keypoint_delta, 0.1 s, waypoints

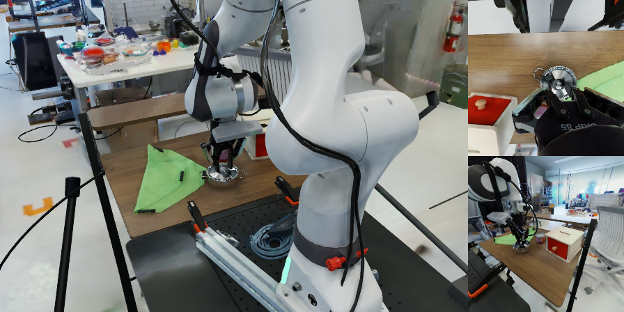R -33 691 1043, 0 100 0, -91 0 -42, 40. Camera 743, 0 53 85, 100 0 0

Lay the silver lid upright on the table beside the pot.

R500500500464500482536500516
